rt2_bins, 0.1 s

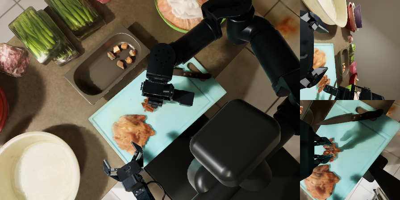R 301 -14 62, 1 0 -100, -57 82 0, 32. L 260 222 139, 96 -16 -24, -17 -99 -1, 107. Camera 206 108 1012, 11 -11 -99, -68 -73 0

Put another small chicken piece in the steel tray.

0 128 128 128 128 128 128 176 128 128 128 128 128 128 0
